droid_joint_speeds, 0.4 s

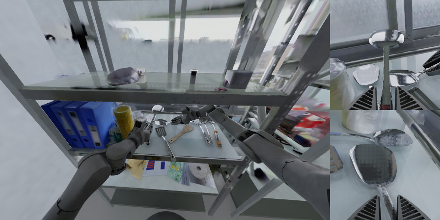R joints 0 -29 -39 -53 9 -3 62, 727 -55 25, 33 75 -57, 94 -25 22, 25. L joints 65 29 9 -152 -34 57 27, 559 124 121, 93 -19 -33, -24 -96 -13, 26. Base. Camera 51 22 541, 87 -1 -50, -1 -100 1

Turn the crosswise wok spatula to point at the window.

[0.02, -0.01, 0.00, -0.26, 0.00, -0.26, 0.00, 1.00, 0.00, 0.00, 0.00, 0.00, 0.00, 0.00, 0.00, 1.00, 0.000, 0.000, 0.000]
